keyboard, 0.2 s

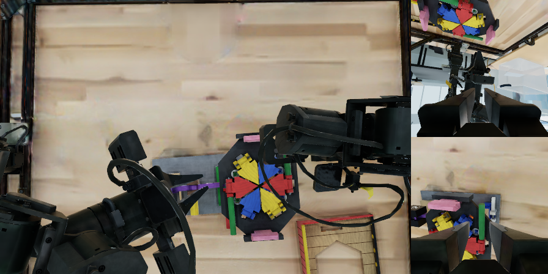R 135 649 25, -26 97 -1, 96 26 7, 25. L -28 515 -37, 76 57 32, -41 3 91, 13. Camera 870, -3 100 5, 100 3 0

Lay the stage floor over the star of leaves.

L> a3 r3 w1 x1
